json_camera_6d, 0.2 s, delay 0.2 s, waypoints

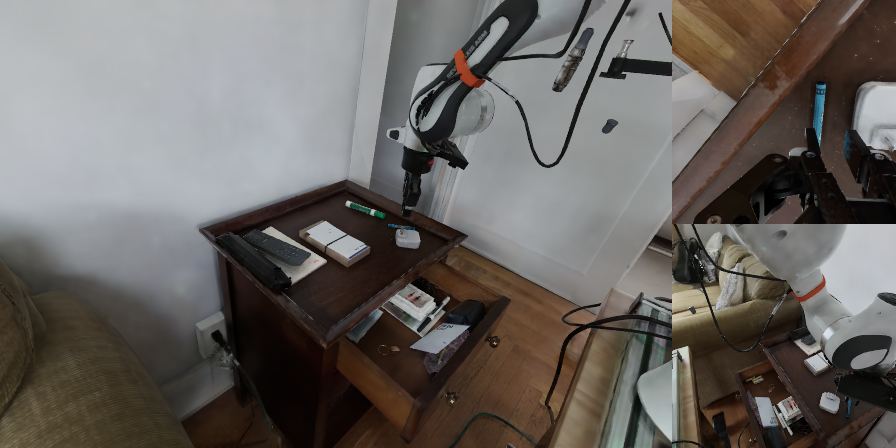R 185 -38 852, -8 85 51, -11 50 -86, 26. Camera 451, 9 -85 -52
{"arm": {"position": [0.185, -0.038, 0.852], "rotation": [0.990, 0.128, -0.053, -0.111, 0.504, -0.856], "gripper": 0.026}}

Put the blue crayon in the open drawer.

{"arm": {"position": [0.184, -0.037, 0.855], "rotation": [0.990, 0.133, -0.053, -0.114, 0.505, -0.855], "gripper": 0.026}}
